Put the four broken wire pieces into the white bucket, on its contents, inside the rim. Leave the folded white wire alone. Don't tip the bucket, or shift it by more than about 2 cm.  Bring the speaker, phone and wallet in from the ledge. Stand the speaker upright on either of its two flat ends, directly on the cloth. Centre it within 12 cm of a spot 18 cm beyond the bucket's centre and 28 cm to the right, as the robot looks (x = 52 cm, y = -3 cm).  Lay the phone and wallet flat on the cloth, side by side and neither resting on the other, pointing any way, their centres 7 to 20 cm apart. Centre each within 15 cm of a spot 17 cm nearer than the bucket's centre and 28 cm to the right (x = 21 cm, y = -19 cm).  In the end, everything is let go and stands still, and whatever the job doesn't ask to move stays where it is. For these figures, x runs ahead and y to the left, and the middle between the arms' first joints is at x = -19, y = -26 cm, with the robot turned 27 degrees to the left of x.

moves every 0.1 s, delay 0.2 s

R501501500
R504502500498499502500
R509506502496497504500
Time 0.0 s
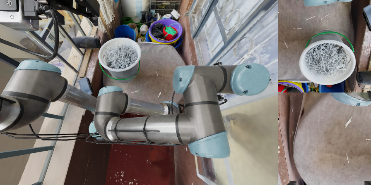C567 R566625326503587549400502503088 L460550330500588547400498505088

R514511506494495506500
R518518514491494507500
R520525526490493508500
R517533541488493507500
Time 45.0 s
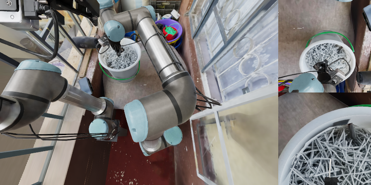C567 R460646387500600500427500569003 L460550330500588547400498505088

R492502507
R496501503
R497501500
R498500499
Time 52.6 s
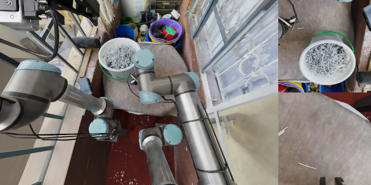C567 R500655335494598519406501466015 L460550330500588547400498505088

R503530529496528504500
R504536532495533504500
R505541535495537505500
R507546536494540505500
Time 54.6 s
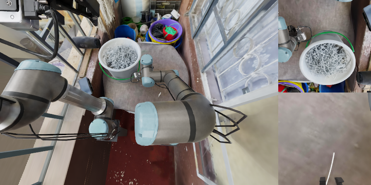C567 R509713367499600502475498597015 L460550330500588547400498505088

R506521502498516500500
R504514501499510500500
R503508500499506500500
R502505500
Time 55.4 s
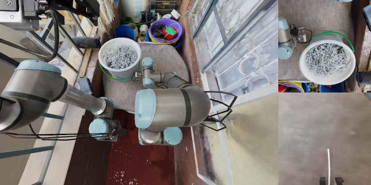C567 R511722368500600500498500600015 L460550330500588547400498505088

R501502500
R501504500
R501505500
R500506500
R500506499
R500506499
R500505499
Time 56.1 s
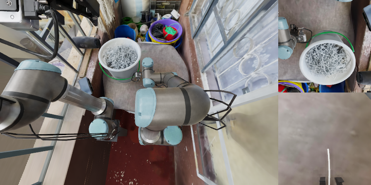C567 R511723368500600500498500600015 L460550330500588547400498505088

R500505499
R500504500
R500504500
R500504500
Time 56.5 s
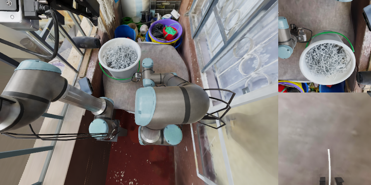C567 R511724368500600500498500600015 L460550330500588547400498505088

R500504499
R500504499
R500504499
R500504499
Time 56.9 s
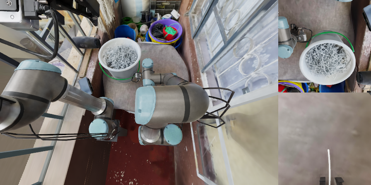C567 R511725368500600500498500600015 L460550330500588547400498505088

R500504500
R500504500
R500503500
R500502500
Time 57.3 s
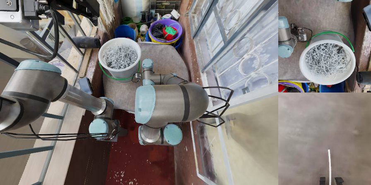C567 R511726368500600500498500600015 L460550330500588547400498505088

R500502499
hold
hold
hold
hold
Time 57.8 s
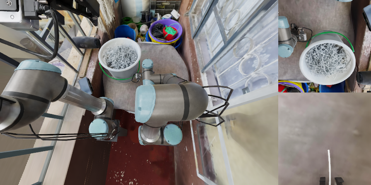C567 R511726368500600500498500600015 L460550330500588547400498505088

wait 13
R500501499500500500486
R500501499500500500486
R500501499500500500486
hold
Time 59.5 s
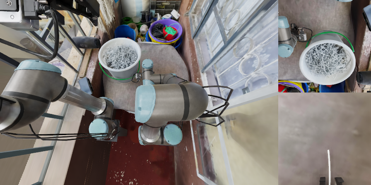C567 R511726368500600500498500600015 L460550330500588547400498505088

R500499499
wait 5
R500496500
R500486500
R501471499
R502451498
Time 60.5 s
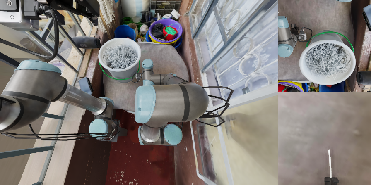C567 R511726367500600500498500600003 L460550330500588547400498505088

R504432495
R505414488
R506399479
R507389468
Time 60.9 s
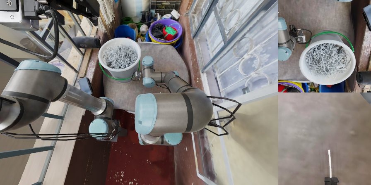C567 R511716367500600500498500600003 L460550330500588547400498505088

R507382456
R507381444
R505410453
R505414446
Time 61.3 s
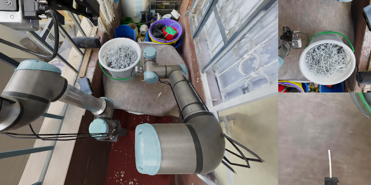C567 R513690360500600500498500600003 L460550330500588547400498505088

R504420440
R504422434500501500498
R503428433
R503439439
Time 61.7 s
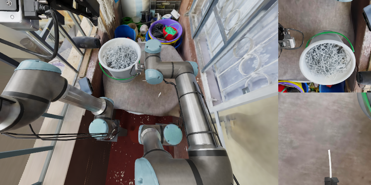C567 R514668347500600500498500600003 L460550330500588547400498505088

R502455452
R501471468
R501483482
R501491491
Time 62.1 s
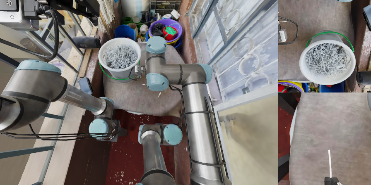C567 R515654333500600500499500600003 L460550330500588547400498505088

R500496497
R500498499
hold
hold
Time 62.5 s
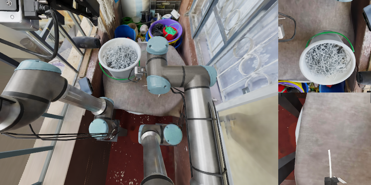C567 R515650329500600500499500600003 L460550330500588547400498505088

R499497505
R495493517
R489486535
R479481557
R468478580
R455481600
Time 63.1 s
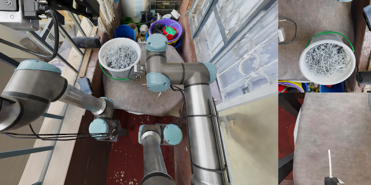C567 R514648332500600500499500600003 L460550330500588547400498505088

R440487616
R450494594
R438503600
R427515603
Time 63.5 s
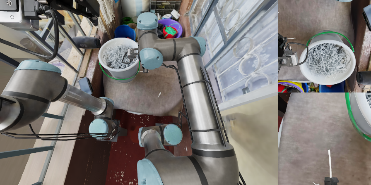C567 R505643354500600500499500600003 L460550330500588547400498505088

R439515582
R428525586
R420535585500501500498
R411545585
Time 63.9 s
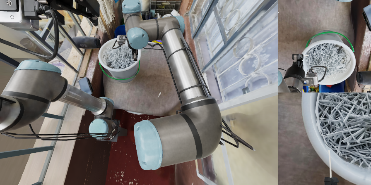C567 R489645377500600500499500600003 L460550330500588547400498505088

R428538565
R431541557
R439539546
R451533535
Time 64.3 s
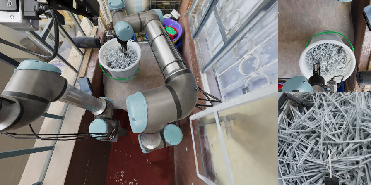C567 R470653395500600500500500600003 L460550330500588547400498505088

R465524524
R478515514
R488508508
R494504504
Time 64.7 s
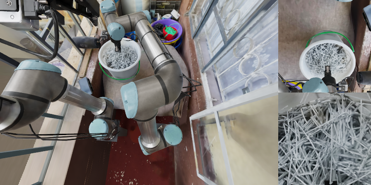C567 R458661404500600500500500600003 L460550330500588547400498505088

R497503502
R498502501
R499502501
R499501501
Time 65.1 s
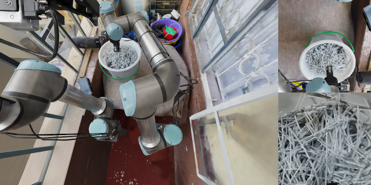C567 R456662405500600500500500600003 L460550330500588547400498505088

R499501501
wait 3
R499500500500500500540
R499499500500500500540
R500499500500500500540
R500499500500500500540
R500500500500500500540
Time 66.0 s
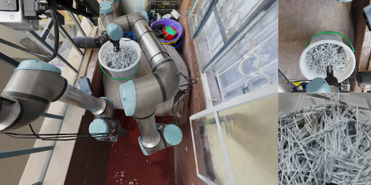C567 R456662406500600500500500600010 L460550330500588547400498505088

R500500500500500500540
R500500500500500500540
R500500500500500500540
R500500500500500500530
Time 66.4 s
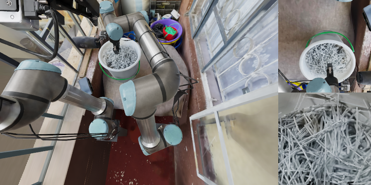C567 R456662406500600500500500600050 L460550330500588547400498505088

R500500500500500500515
R500500500500500500506
R500500499500500500505
hold
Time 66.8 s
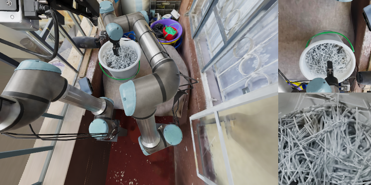C567 R456662406500600500500500600085 L460550330500588547400498505088

hold
R478488512508500499500
R426458533525500499500
R372424545542501503500
R382429539539501503500
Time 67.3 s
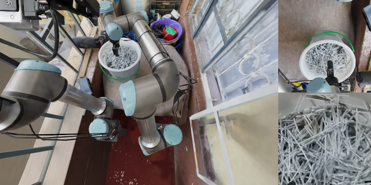C567 R454661406500600502500498600087 L460550330500588547400498505088

R408444526530501504500
R419447515525501505500
R446464508516501504500
R463475505511501503500
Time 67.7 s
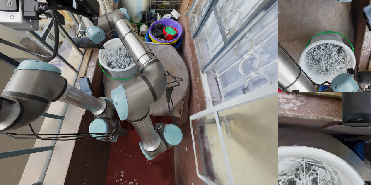C567 R428646416498595531501469595087 L460550330500588547400498505088

R478485503507500502500
R489492502503500501500
R495496501
R498498501
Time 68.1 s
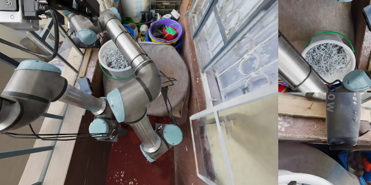C567 R418639417496591541502459591087 L460550330500588547400498505088

hold
hold
hold
R494517516502500500500
